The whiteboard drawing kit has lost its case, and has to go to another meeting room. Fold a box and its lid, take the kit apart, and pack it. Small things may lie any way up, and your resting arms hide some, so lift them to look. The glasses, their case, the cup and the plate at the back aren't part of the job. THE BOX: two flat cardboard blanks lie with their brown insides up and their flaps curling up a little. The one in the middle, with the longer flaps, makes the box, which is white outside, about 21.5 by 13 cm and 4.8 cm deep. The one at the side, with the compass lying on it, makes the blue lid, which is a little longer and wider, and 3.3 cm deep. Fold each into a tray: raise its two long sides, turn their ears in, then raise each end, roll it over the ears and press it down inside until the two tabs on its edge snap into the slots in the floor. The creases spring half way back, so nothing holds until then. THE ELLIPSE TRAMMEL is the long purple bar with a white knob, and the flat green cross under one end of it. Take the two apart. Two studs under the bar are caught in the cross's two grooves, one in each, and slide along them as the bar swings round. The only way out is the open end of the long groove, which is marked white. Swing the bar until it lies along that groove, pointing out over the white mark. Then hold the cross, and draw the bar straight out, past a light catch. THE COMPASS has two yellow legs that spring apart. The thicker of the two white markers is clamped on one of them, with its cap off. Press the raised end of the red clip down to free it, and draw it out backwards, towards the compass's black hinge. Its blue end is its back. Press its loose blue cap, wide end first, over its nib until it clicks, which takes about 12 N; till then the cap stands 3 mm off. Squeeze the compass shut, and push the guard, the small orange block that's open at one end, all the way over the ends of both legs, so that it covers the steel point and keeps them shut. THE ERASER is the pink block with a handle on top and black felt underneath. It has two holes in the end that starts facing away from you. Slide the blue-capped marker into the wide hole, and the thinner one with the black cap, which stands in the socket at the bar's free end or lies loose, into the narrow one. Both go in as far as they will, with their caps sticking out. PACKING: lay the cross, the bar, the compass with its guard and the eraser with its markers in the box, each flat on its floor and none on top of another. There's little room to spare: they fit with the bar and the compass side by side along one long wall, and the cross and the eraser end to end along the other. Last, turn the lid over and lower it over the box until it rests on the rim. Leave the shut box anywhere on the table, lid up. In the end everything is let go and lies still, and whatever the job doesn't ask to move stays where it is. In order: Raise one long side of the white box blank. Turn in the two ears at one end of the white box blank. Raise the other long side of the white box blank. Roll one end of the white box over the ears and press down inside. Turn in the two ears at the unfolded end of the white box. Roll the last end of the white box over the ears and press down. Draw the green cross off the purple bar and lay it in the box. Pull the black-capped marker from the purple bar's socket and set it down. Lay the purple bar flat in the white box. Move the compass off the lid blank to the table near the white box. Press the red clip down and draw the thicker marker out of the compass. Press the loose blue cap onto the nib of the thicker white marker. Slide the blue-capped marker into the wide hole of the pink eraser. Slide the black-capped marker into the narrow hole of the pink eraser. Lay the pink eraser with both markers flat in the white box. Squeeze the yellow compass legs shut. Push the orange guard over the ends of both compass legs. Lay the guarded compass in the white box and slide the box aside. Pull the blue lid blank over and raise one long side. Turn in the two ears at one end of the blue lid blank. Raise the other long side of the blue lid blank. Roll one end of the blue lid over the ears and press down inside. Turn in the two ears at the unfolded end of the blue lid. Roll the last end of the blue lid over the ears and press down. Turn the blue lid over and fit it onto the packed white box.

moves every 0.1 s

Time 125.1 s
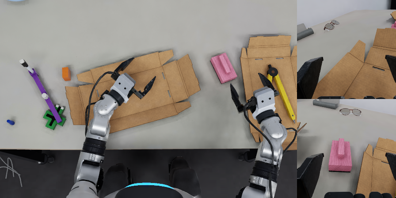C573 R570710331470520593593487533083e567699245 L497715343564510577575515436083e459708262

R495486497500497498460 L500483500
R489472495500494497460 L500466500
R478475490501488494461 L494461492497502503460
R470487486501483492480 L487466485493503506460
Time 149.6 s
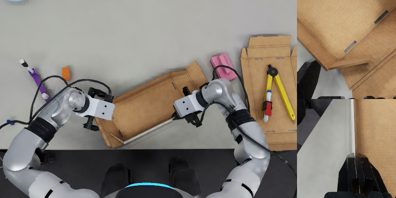C573 R518725304436572471456496590002e561681275 L467726310541591498472511405083e429673270

L505497503498499515500
L507498503495497520493
R499500498 L507500501494495520493
R499500498 L507500500492489515500
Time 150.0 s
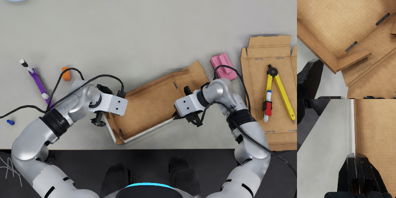C573 R519725304436572472457497590002e561681275 L469725311524597496474502404078e434671275

R498500499 L508499499490485509500
R498500499 L505497499486484505500
L503495499483486503500
L501493499481489501500
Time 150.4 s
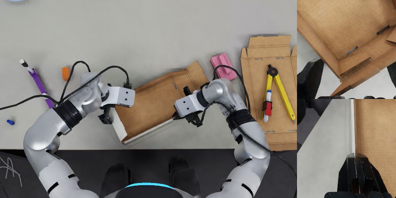C573 R519725304437572471456497590002e561681275 L472723311517597484491485402077e441670281

L499491499480490500500
L500493500483487499494e518490511
L502494501487484499494e515489509
L503498500491480500500
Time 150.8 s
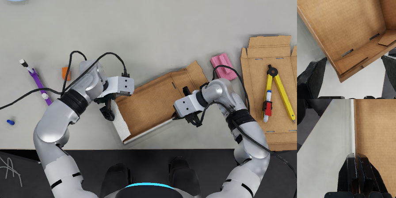C573 R518725304436572471455496589002e561681275 L473720311521593469506467406072e447667285

L504501500494478501500
L505503501499478504500
L505503502503479506500
L503502501503486505500
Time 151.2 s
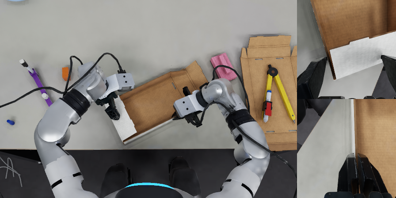C573 R518725304437572471455496589002e561681275 L474721311525594475529468410072e447667285

L501501500501493502500
hold
Le502495501
Le502495501
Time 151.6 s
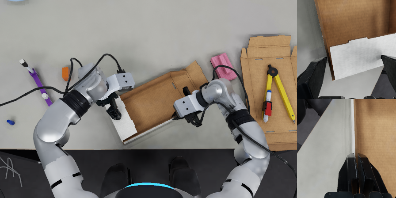C573 R518725304437572471455496589002e561681275 L474721311525594477533469411071e447667285

hold
hold
hold
hold
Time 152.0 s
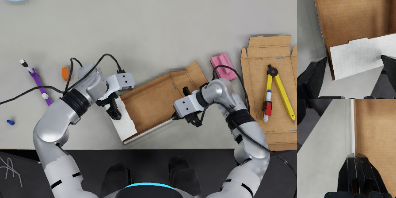C573 R518725304437572471455496589002e561681275 L474721311525594477533469411071e447666285

L499501501
L498501502500500502500
L500504502502495507500
L502506503505491513500
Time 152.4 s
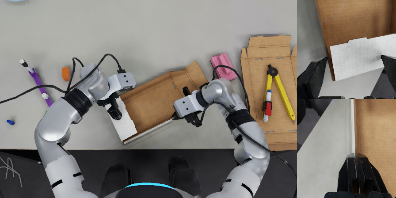C573 R518725304437572471455496589002e561681275 L474722311523594477535470411071e448666285

L501510503508489517500
L500511502509490518500
Re500493503 L496511500513492516500
Re500492504 L492510499517494514500
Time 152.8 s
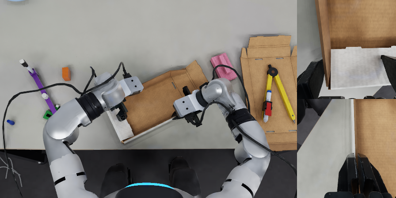C573 R518725304437572471455496589002e561680275 L475726312505600493549491413071e451669286

L493504499512497509500
L495498502507498504500
R502500501 L495497502507493498510
R503501501 L493499500509487494510
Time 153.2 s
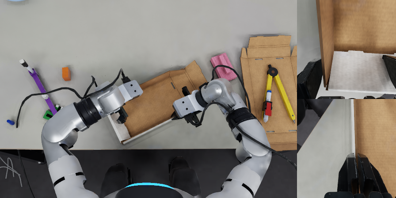C573 R518725304436571471455496589002e561679276 L473727312502600504554502416078e448673284

R502501500 L494499496509483491505
R502501500 L495498496510483490500
R502501500 L495496497511483490500
R502500501 L494495499511483491500
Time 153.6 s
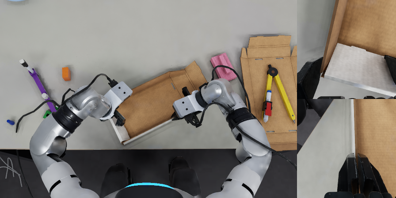C573 R518725304436571471455496589002e561679276 L472728310513598517572502430080e439678278

R502500501 L492495498511483491500e475500477
R502500501e499494503 L491496499511483492500e474496475
R502500501e499493503 L492499497511483492500
R503501499 L492502496510484492500
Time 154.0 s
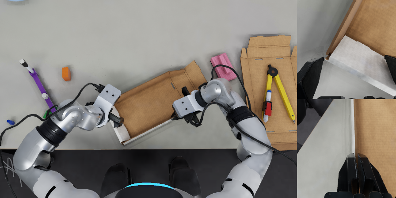C573 R518725304437572471454496589002e561678276 L470728309520593532585499448081e431679270

L492499499508490496500
R502500501 L494499500504496500500
R498500495499509500499 L493499504501499503484
R493500489499517500499 L491501506499500503484
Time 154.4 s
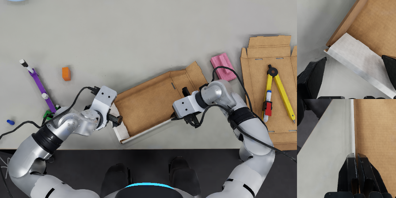C573 R517724303434571475460495591002e563677275 L470727310523590537588497453070e429680267

R488501484498521500499 L489502507499499504491
R486503483498520499499 L489505506500498504500
R486503485498519500499 L492504505502497502477
R486502486498517500499 L493503506504496501477
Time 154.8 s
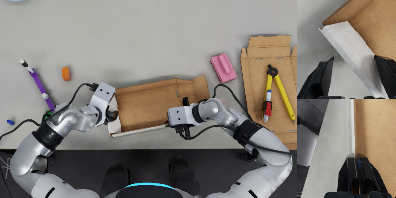C573 R513725299431571489481497598002e570674270 L469727312521590538589498454054e430680268

R488502488498515500499 L493503505505494500489
R491502489498513500498 L493502505506492501500e500512492
R494502492499508500498 L495500504504494501500e501512494
R495502493499506500499 L496498505505493501500
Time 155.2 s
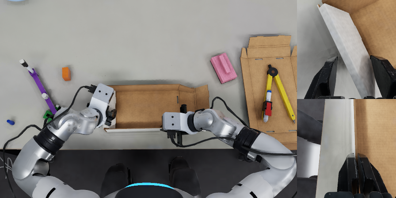C573 R509725296429571501498498600002e572673267 L468729313520588543592499461043e430683266

R495502493498506500498 L495497505506491501500
R497502493498505500498 L495498504505491500500
R497502493498504500499 L496498503506489500487
R497502493498504500499 L497498502506487500487
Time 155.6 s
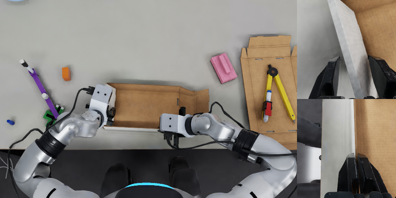C573 R507725295429571505505498600002e572673267 L468729314515585550596500471034e430686264

R498503493498503499499 L497498501508483500494
R499503494498502499499 L497497500508481500500e507522489
R500503495 L498497500506487500500e507518492
R500502496 L497496502504493501500
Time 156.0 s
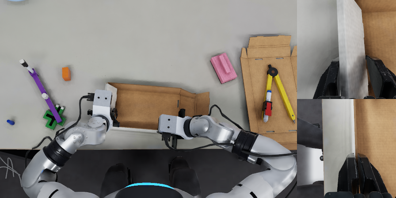C573 R507725294430571507508499600002e572674267 L469730313509583556599498487031e432692261

R500502496 L496495503503498503500
R500503496 L496497502502498502500
R501503496 L496498502502499502469
R501503496 L497498502502499501469
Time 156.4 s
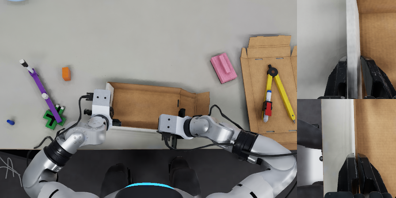C573 R507724295430571507509499600002e572673267 L468729314504582557600502490013e432693261

R500503496 L499498501501500500484
R499503495 L501497501501500500492
R499502495 L501497501501500500492
R499502495 L501497500501500500492
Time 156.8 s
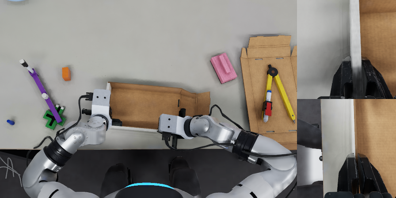C573 R507724295430571507509499600002e572673267 L467729314504582558600502490009e432693261

R499503495 L501498500
R499503495 L501497501
R499503495 L501497501
R499503495 L501498501
R499503495 L501497501
R500502496 L501497501
R500502497 L501497501
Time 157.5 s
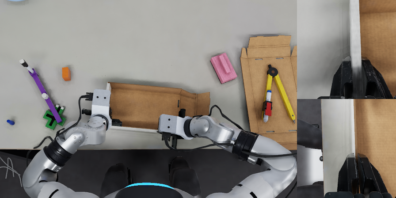C573 R507725295430571507509499600002e572674267 L467729314503582557599503490009e432693261

R500502497 L502497501
R500502497 L502497501
R500502497 L501497501
R500501497 L501497501
R500501497 L502497501
R500501497 L502497501
R500501498 L501497501
R500501497 L502497501
R500501498 L502497502
R500501498 L501496502
R500501498 L502497502
R500501498 L502497502
R500501498 L501496502
R500501498499499500521 L501496502
R500501498499499500520 L502496502
R500500500500500501513 L500497502
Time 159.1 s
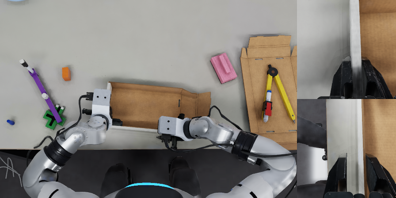C573 R506725293430571504507501600020e572674267 L468729314504582558600502490009e432693261

R500498504 L500498500
R500498504 L499498500
R501498504 L499498500
R501498505
R501485504
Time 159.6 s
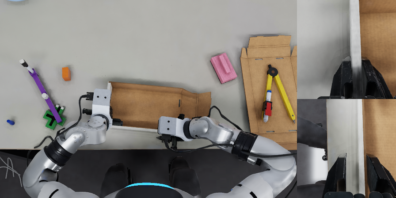C573 R506725293430571504507501600021e572673267 L468729314505581558599501490009e432693261

R501472504
R506467511501504498500
R512471519500506496500
R520483529499508494500
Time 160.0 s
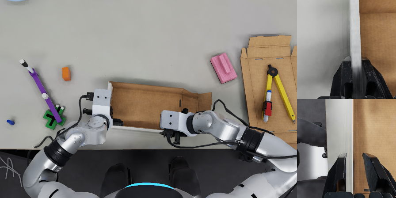C573 R509716295433574505509501600021e573668267 L468728314505581558599501490009e432693261

R525492536500509493500
R523496535500509493500 Le504507498
R524497535501509492500 L499501500e505508497
R526498537501510491500 L499502500
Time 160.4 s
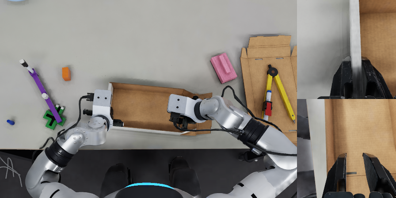C573 R517716305440580507517503599021e572665269 L468729314505581558599501490008e433694260

R525498535502509492500 L498501501
R526498536501509492500
R526497535501509492500
R525497535502509493500
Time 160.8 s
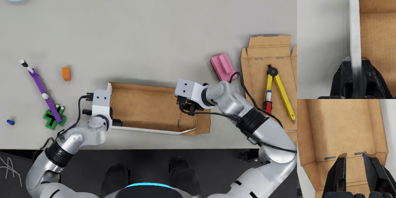C573 R525717315449585510525504597021e569664273 L468729314505581558599501490008e433695260

R518496525502507495500
R515495522503505496479 Le504506498
R514494521503505496479 Le505507498
R514494521503505496492
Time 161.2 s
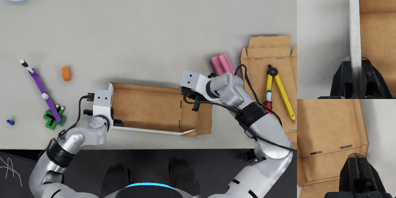C573 R529717319454588511529504596000e567664275 L469729314506581558599500489008e435696260

R513494519503505497500 L497500501
R511494517503504498500
R509494516503503498500
R508493515504503498500
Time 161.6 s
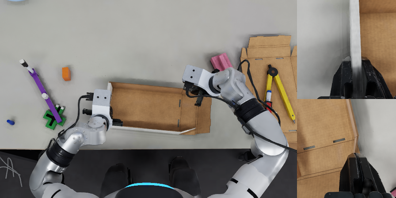C573 R532717323457590511532504595000e565664276 L468729314505581558599501490008e435697260

R509493515504503498500
R509493515504503498500 Le504505498
R507493513504503498500 Le505506498
R505493511504502499500
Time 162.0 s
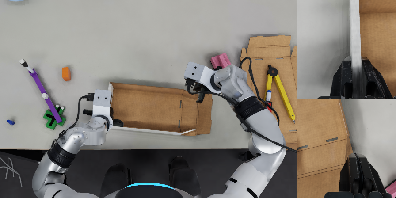C573 R534718325459590512534503594000e563664277 L468729314506581558599500490008e436698260

R503493509503502499500
R503493508503502499500
R503492508504501500500
R503493507504501500500
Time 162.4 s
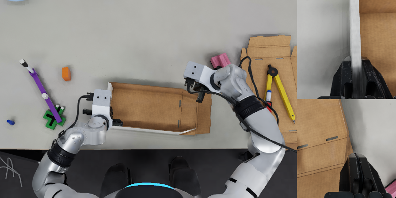C573 R534718325459591512534503594000e563664278 L468729314505581558599501490008e436698260

R503493508504501500500
R504493508503502500500
R504493508503502500500
R504493508504502500500
